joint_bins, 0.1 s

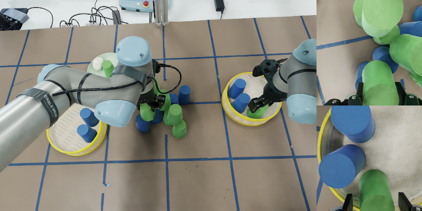R joints 75 -82 120 -128 -90 -35, 484 -360 95, -1 0 -100, 34 -94 0, 67. L joints -109 -105 -103 -62 90 -9, 477 63 147, 0 0 -100, -18 -98 0, 48. Camera 188 -5 813, 40 4 -91, -2 -100 -5

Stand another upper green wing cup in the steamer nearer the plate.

128 125 126 132 128 128 195 129 129 129 125 128 129 23
